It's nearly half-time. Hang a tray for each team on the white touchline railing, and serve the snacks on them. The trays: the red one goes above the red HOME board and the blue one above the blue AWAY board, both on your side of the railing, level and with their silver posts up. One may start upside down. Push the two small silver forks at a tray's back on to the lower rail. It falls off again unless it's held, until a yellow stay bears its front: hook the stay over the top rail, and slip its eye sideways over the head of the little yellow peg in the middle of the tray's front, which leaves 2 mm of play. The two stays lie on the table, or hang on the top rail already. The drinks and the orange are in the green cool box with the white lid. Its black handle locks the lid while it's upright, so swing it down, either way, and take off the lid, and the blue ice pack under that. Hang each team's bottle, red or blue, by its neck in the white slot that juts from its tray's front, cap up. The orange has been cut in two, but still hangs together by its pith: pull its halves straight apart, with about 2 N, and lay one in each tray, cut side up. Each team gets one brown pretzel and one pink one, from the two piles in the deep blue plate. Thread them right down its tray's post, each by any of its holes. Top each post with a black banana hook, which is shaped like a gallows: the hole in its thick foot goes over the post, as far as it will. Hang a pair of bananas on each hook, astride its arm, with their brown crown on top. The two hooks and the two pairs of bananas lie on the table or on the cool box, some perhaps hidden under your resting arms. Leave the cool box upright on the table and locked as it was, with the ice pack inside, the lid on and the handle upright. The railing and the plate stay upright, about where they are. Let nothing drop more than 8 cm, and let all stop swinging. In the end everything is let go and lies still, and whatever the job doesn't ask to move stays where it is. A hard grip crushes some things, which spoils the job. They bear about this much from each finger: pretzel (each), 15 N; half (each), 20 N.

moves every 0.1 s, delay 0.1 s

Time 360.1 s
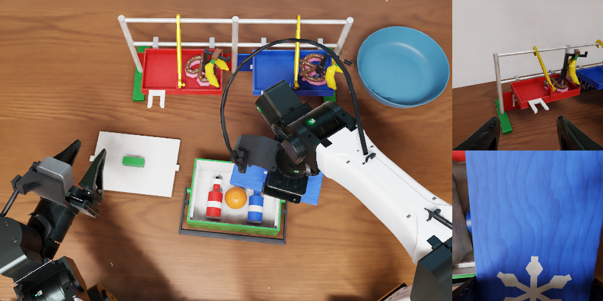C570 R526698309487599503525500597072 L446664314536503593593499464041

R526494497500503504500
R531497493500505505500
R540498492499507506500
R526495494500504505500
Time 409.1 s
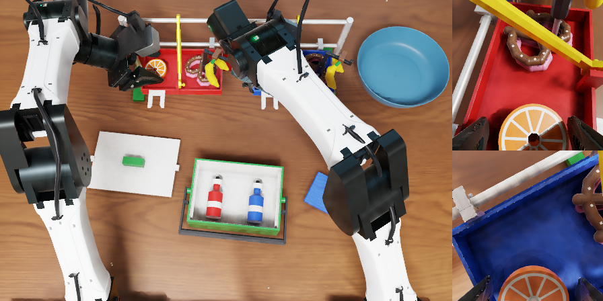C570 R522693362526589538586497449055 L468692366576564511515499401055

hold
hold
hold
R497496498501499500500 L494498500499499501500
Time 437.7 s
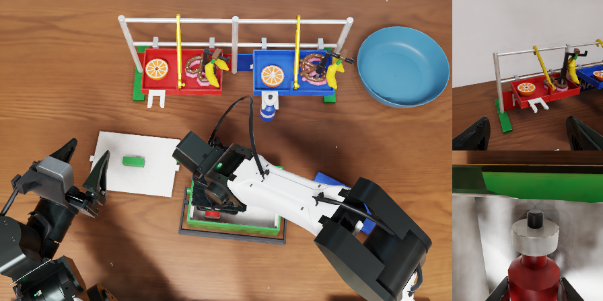C570 R492720303484599501598516491031 L446664314537504593593500463054

R501500500500500500494
R501500500500500500494
R501500500500500500504
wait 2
R498488503501501501500 L486499506499497499500
R496477506502501503500 L472498511497495497500
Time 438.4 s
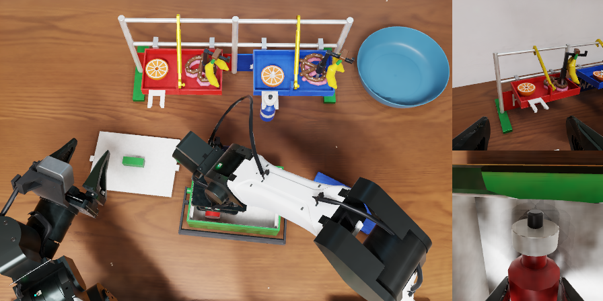C570 R492720303484599501598516491031 L446663314536503593593500464054

R492465510503501505500 L462498515495494496500
R491465511504501505500 L474492511497498498500
R486456512507500507500 L475485509
R486450510507499507500 L471482508504503503500
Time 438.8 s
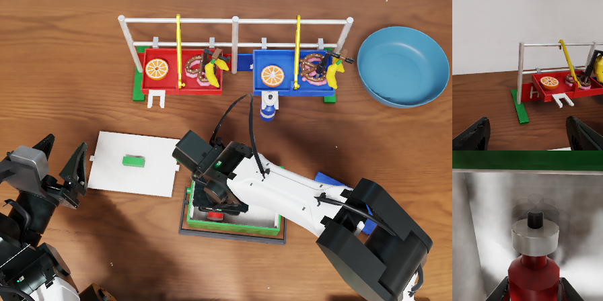C570 R493718302487599499599513491031 L434666318529508595596492472054

R487449509507498506500 L470483508504504503500
R488452510511496506500 L483485503505508504500
R490456509513494504500 L493482500507511506500
R490459513518493503500 L500484499506510506500
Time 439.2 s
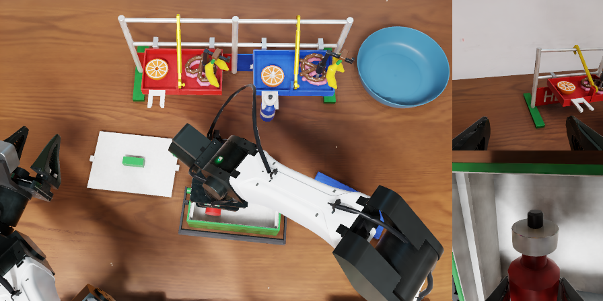C570 R493710302487599503599514494031 L424663321530505595595495470054

R487462518521492504500 L502488499503507504500
R486462522524491504500 L503491500502505503500
R488464522525491503500 L501491501502503503500
R491467521525492502500 L500491501502502502500
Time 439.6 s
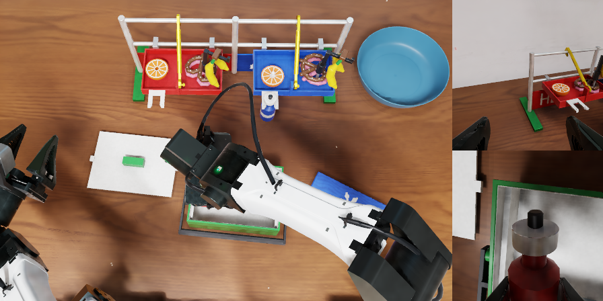C570 R490705306485597518599515503031 L425662320535504594594497465054

R494469519525493501500 L499491501502501502500
R495469519525494500500 L499493501
R494468519525495499500 L499496501
R492468520525495499500 L499498501
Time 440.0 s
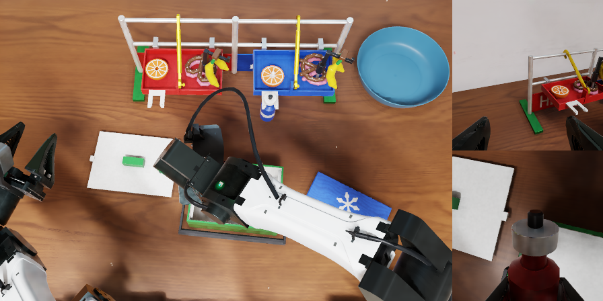C570 R486700311481590539598514514031 L425660320536503593593499464054

R491468520525496499500
R489470521525497499500
R488471522525499499500
R486476523525500498500
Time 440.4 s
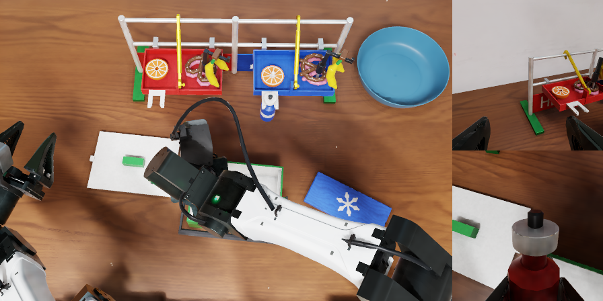C570 R481695317478578558597511521031 L425660320536503593593499464054

R486483523524501496500
R485493523524503494500
R484499523523504493500
R483501523524506493500
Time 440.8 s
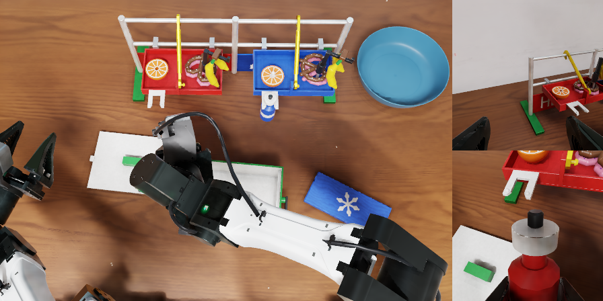C570 R473691324477560577597508523031 L425660320536503593593499464054

R483501524524508493500
R485503522524510494500
R485502520524512496500
R490494514517510497500
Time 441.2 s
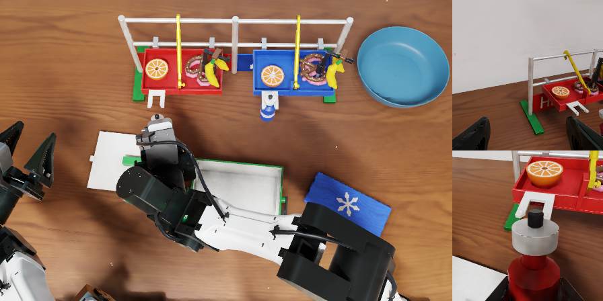C570 R467697331483540590598501518031 L425660320536503593593499464054

R494494512516511497500
R493491512516512501500
R494494511514511500500
R498499509509509498500
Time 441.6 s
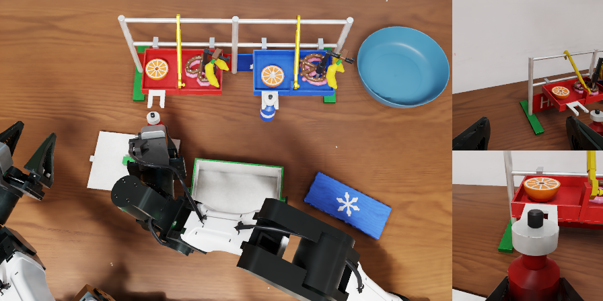C570 R464699335492524597600500508031 L425660320536503593593499464054

R499496510507507499500
R497491511506505501500
R497491511505505501500
R497493512504505501500
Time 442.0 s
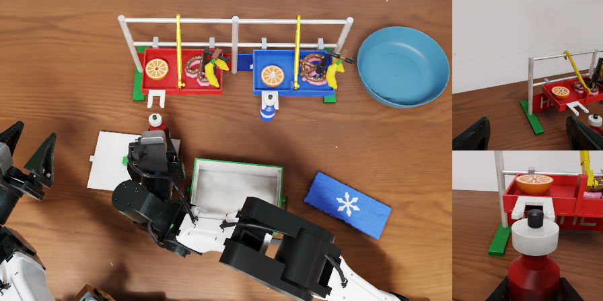C570 R465703337498517598600497502031 L425660320536503593593499464054

R497494512504505501500
R498494512504504502500
R498492511504503502500
R498490511503503502500
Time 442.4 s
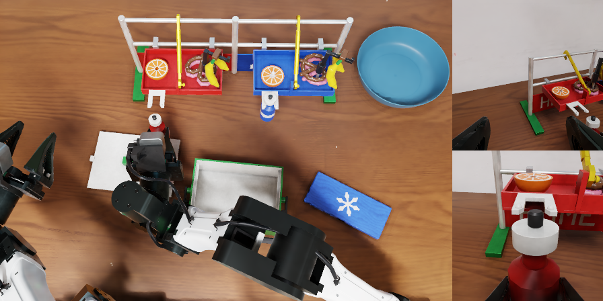C570 R465704337501515599600497500031 L425660320536503593593499464054

R498489510502503501500
R497489509502502502500
R498489509502502502500
R498490509
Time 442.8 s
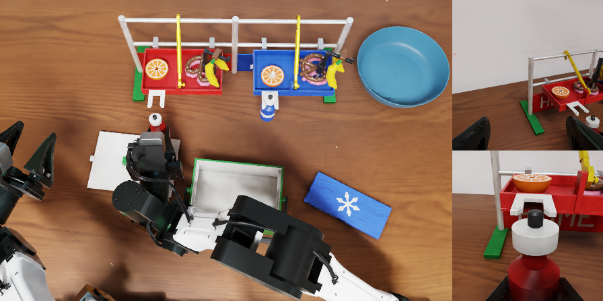C570 R465704338502514599600497499031 L425660320536503593593499464054

R498492507
R499495504
R499498501
hold
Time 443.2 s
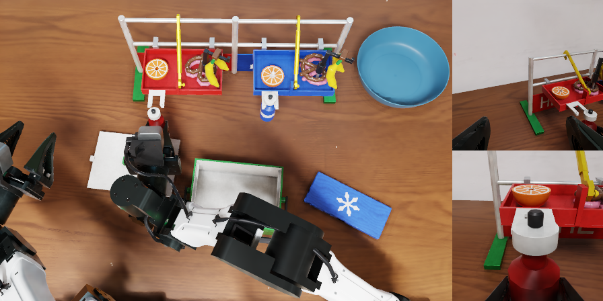C570 R464702340503513599600498497031 L425660320536503593593499464054

hold
R500499504
R500499508499501501500
R500499510
R500500509
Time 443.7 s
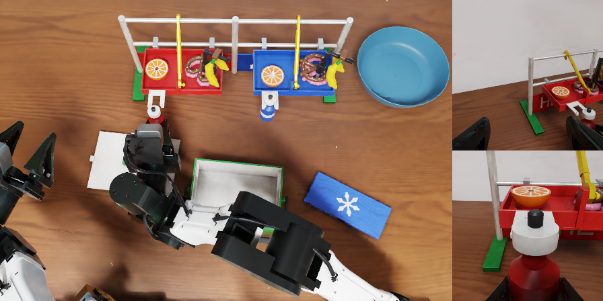C570 R464701341504513599600497496031 L425660320536503593593499464054

R499501506
R498503505
R497502507
R497502509
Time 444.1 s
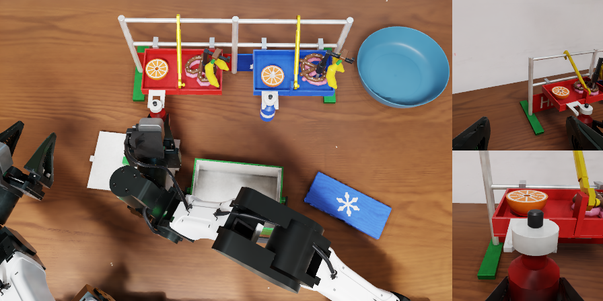C570 R465701344506513599600498495031 L425660320536503593593499464054

R497502508
R497502507
R498502508
R499502508
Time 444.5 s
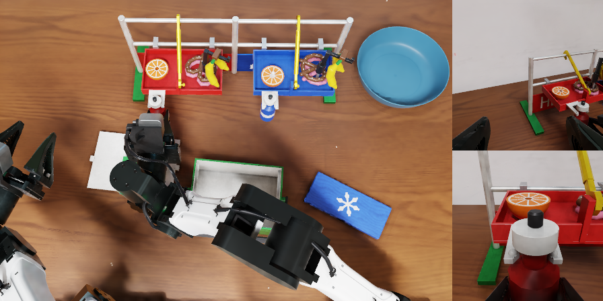C570 R465701346505513599600499495031 L425660320536503593593499464054

R499505508
R499507508
R499506506
R499504503
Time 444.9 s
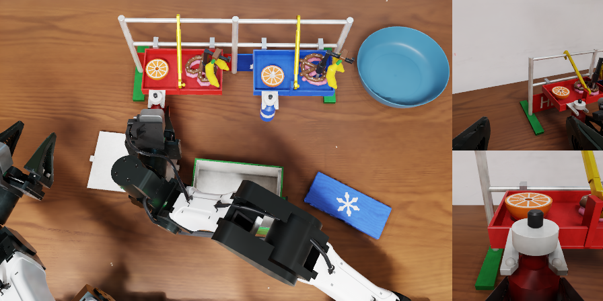C570 R465702348505513599600499495031 L425660320536503593593499464054

R498502501
R498501501
R498501501
R498501501
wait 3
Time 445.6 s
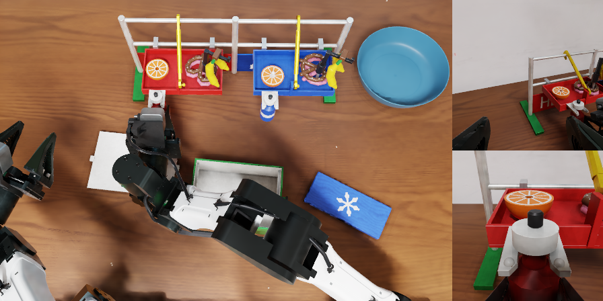C570 R465702349504513599600499496031 L425660320536503593593499464054

hold
hold
hold
hold
R500501500500500500540 L502503507497503501500
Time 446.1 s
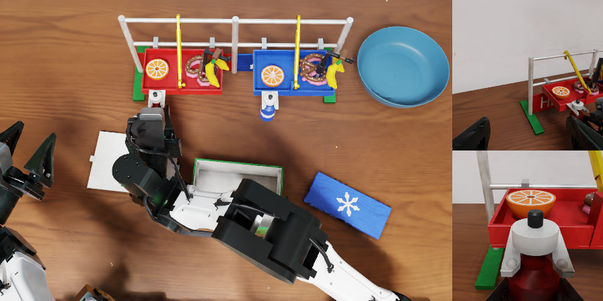C570 R464702349504513599600499496031 L425660320536503593593499464054

R500501500500500500540 L503507514494506501500
R497500488499498499540 L506516517491507504500
R494499476499497499520 L509523516490508507500
R500487471500498499509 L512527512490509511500
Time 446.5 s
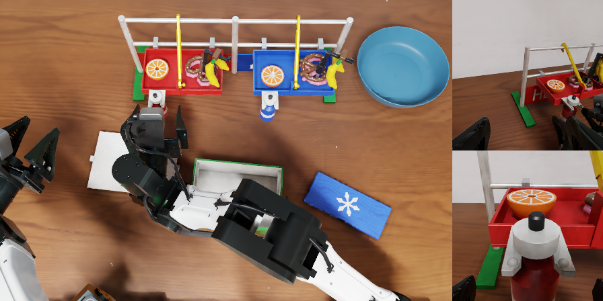C570 R464703349504514599600498497084 L426664324541512590591488460054

R506473466 L514528509491511513500
R515455470499499500500 L516525505492513514500
R521440476499499499500 L517523502494514514500
R518447484 L512514501498511513500
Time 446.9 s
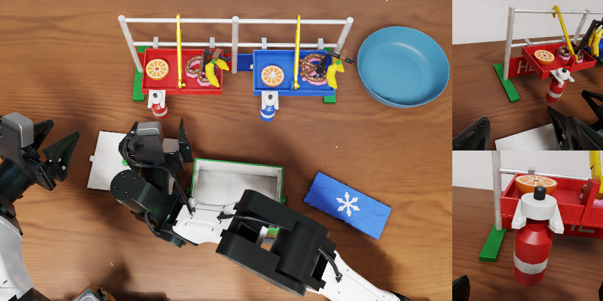C570 R466701340501518598599490501088 L431675327551529581586482453054

R522457486498498498500 L515513498498512511500
R529469485494496491500 L519514494495514508500
R524475488496496494500 L515511495497512507500
R524471491496495496500 L516510494498513507500
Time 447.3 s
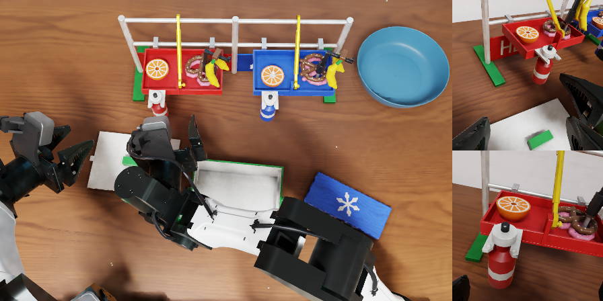C570 R472690336500523597598482504088 L436680325558540571581482444054

R532477492494495491500 L520509491496515506500
R541484496492495486500 L525509487495519505500
R541484500492495487500 L524507486496520505500
R541489502491495486500 L524504484498521504500
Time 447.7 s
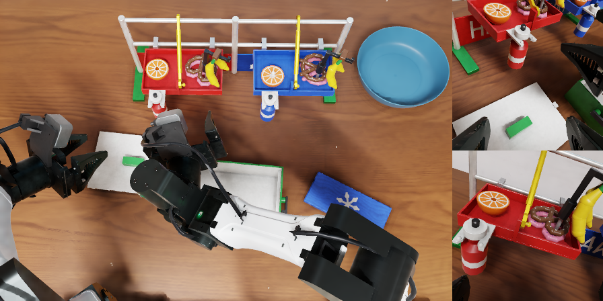C570 R482686335500532595595470510088 L443683321567548557572476435054

R540495502490495485500 L524502483498521503500
R541498501489494485500 L523498482499521502500
R541499500489494486500 L522496481499522501500
R542500499489494486500 L520494480500520500500
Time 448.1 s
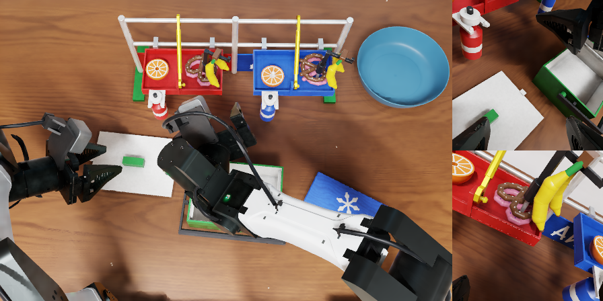C570 R498687337504546589587454520088 L452683314578552534555467423054

R541501498489494487500 L518494479501518499500
R543503496487494487500 L511496486503512499500
R543504495487493487500 L506498494504507500500
R543504493486493488500 L504499498503504500500
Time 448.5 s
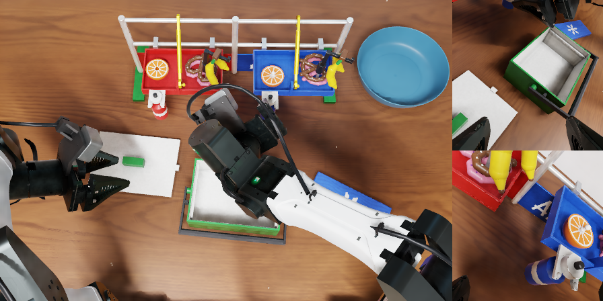C570 R510689338509557582579446529088 L456681309582552523545466418054

R543505491486492489500 L504498498502503499500
R542506488485492490500 L504498499
R541506486485492491500 L504498499
R526503488490493494500 L503499500
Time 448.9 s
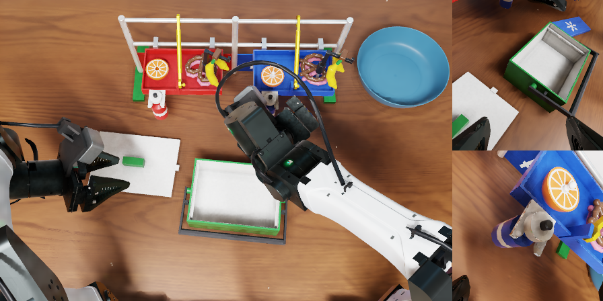C570 R526692336514570570570443542088 L456681309583552522543468416054

R526504485490493495500 L502499500
R531506481487493495500 L501499500
R528504484490495496500 L501498500
R526503482489494497500
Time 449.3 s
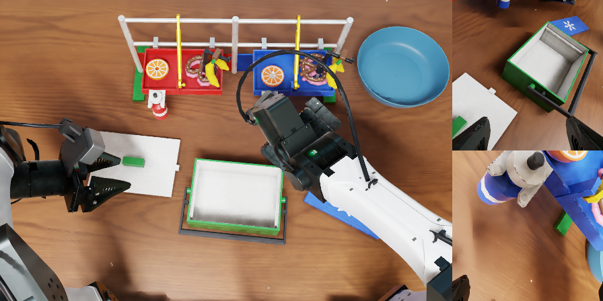C570 R536694333516578560565445553088 L456681308583552521542468415054

R529505476486493497500
R525504480490494498500
R523503479490493500500
R526506472486492499500
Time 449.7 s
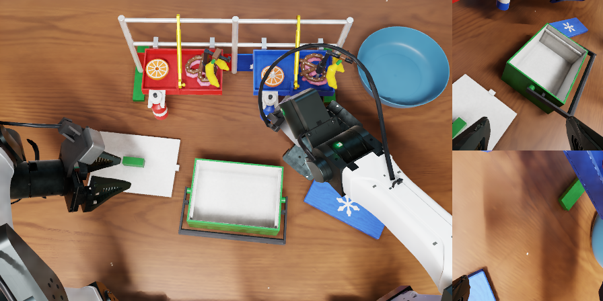C570 R545695328517585550561451562088 L456681308583551522542468415054

R522506475488493499500
R519505472488492501500
R519507466484491502500
R517506470487492502500
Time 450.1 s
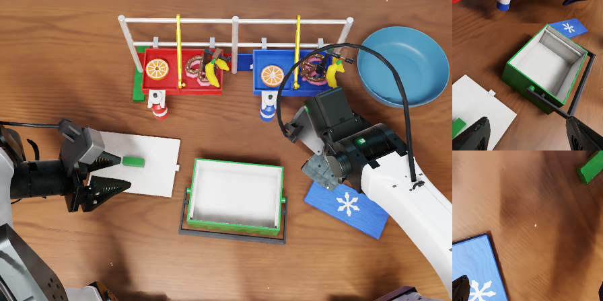C570 R553696320517592536558461572088 L457681308583551522542468415054

R513507469486491504500
R513510463484490505500
R511508469487492505500
R506511473488491507500
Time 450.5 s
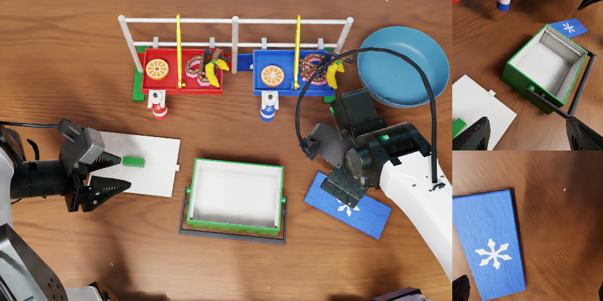C570 R559698311513597519555476580088 L457681308583551522542467415054

R504513473488491507500
R504515472488492506500
R501516478491493505500
R499517484494494504500
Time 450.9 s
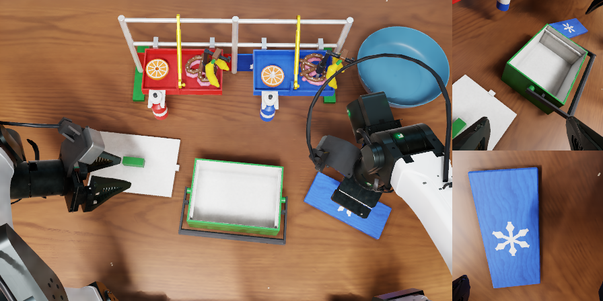C570 R562701306507599509552489585088 L457681308583551522542467415054

R499517486494495503500
R500517488495496503500
R500516490496497503500
R500515489496497502500
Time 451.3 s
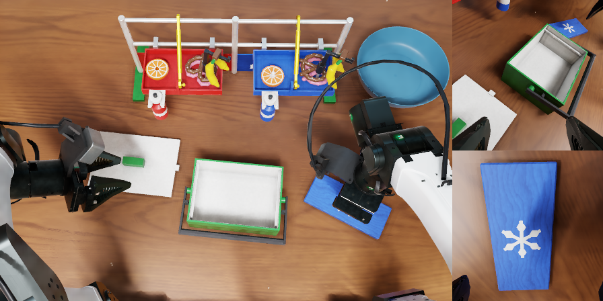C570 R562704303504600504549494587088 L457681308583551522542467415054

R500515489496497502500
R500515489496497502500
R500512490497498501500
R500509491497498501500
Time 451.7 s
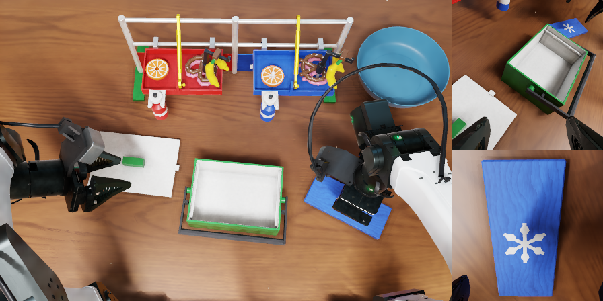C570 R562707303503600502548497588088 L457681308583551522542467415054

R500506492
R500506492
R500505492
R500505492
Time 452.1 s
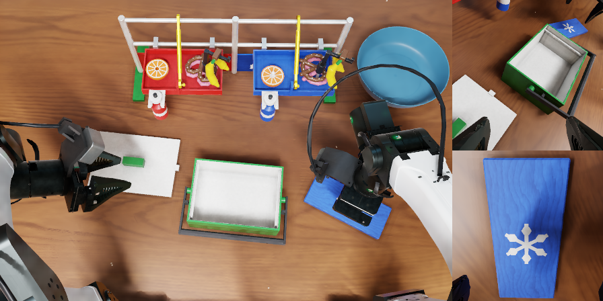C570 R562708302503600501547498588088 L457681308583551522542467415054

R500504494
R500502497
hold
hold
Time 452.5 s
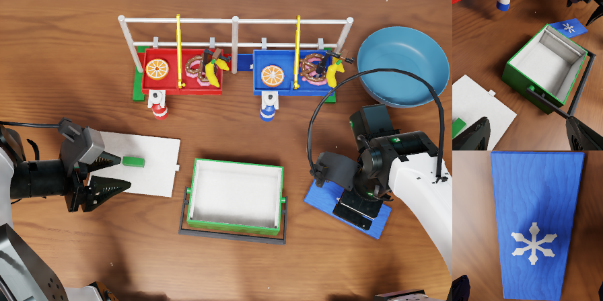C570 R562709300502600499546500589088 L457681308583551522542467415054

hold
hold
hold
R501510497
R502520495501500501500
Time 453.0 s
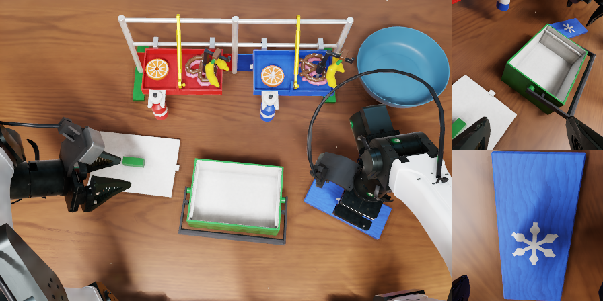C570 R562710301502600500546499589088 L457681308583551522542467415054

R503519492
R501515494
R500514498
R500514499
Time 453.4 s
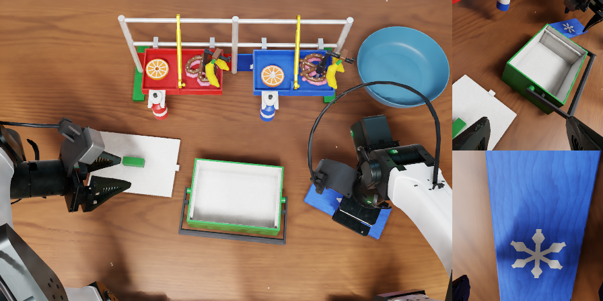C570 R563715299501600502547498588088 L457681308583551522542467415054

R500514497
R500513497
R500512497
R500512498
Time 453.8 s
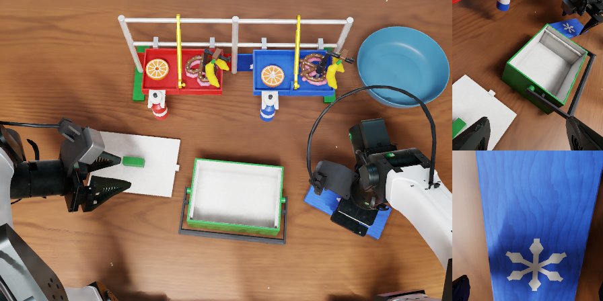C570 R563718300501600503546497589088 L457681308583551522542467415054

R500513498
R500512498
R500511499
R500511500
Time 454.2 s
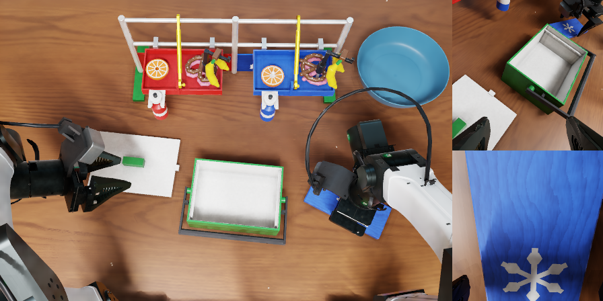C570 R562721300501600503546497589088 L457681308583551522542467415054

R499511500
R500509499
R500507497
R500506497
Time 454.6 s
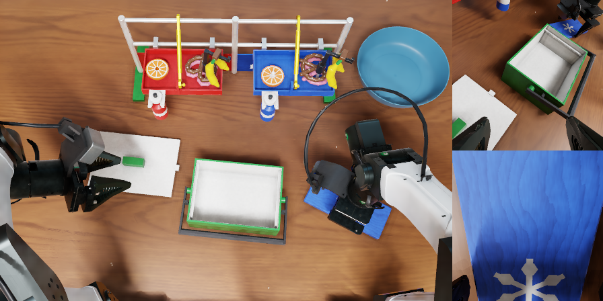C570 R562722301501600503546497589088 L457681308583551522542467415054

R500505497
R500505497
R500505497
R500504498
R500502499
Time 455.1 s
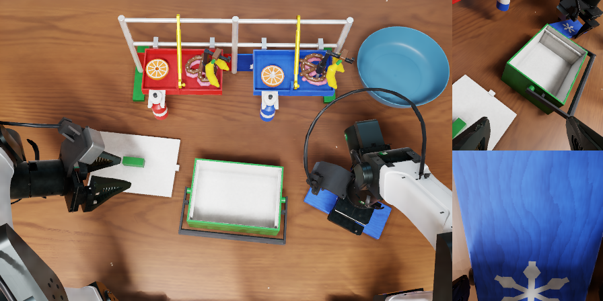C570 R562723301501600501546499589088 L457681308583551522542467415054

hold
hold
hold
R500500500500501500495
R500500500501500500495
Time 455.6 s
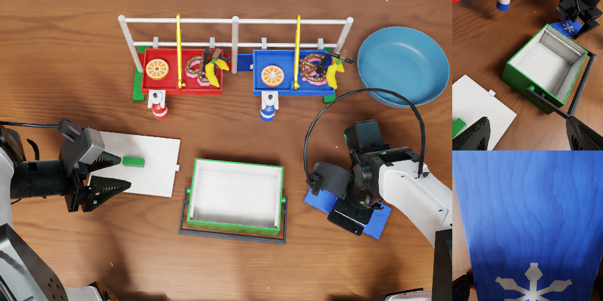C570 R562724301501600500546499589087 L457681308583551522542467415054

R500500500501500500490
R500500500500501500490
R500500500500500499490
R500500500500500499490
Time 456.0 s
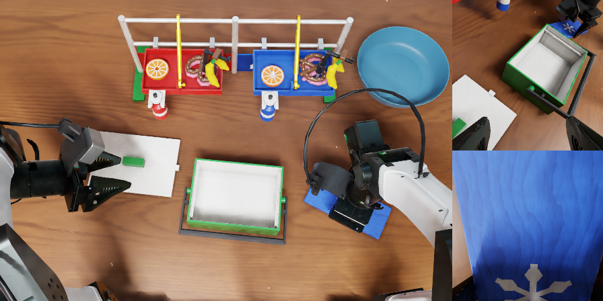C570 R562724301501600500546499589074 L457681308583551522542467415054

R500500500500500499490
R501500500500501499490
R501500500500501499495
R501500500500501500495
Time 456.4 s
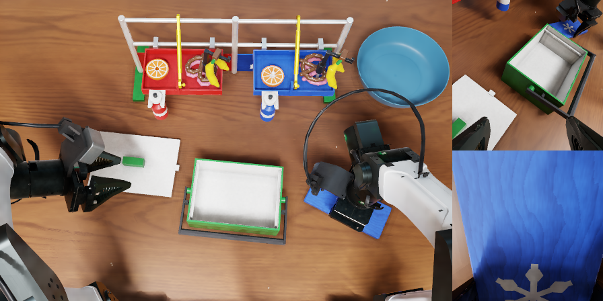C570 R562724301501600500546499589072 L457681308583551522542467415054

R501500500500501500495
R501500500500500499505
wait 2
R497481509504500501500
R494462518508499501500
R486444524509496502500
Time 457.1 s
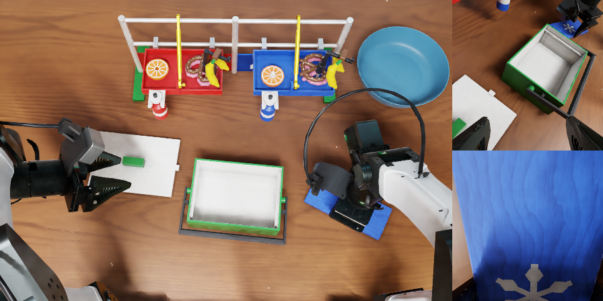C570 R562723300501600499547501588072 L457681308583551522542467415054

R477433531511494503500
R465434526509491504500
R458439521507490505500
R454453516505489505500
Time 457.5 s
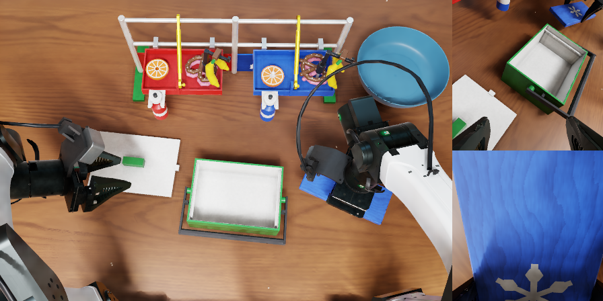C570 R556705305501600502540498592072 L457681308583551522542467415054

R453466512503490504500
R454478507500491503500
R454485504500492503500
R452488505501492503500
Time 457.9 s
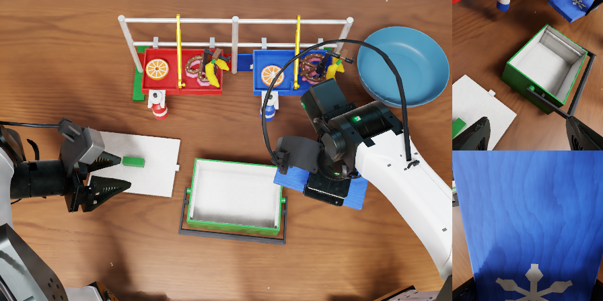C570 R543696307500600503528497596072 L457681308583551522542467415054

R452489503501493503500
R452491502501494503500
R452493500501495503500
R452493499502495503500
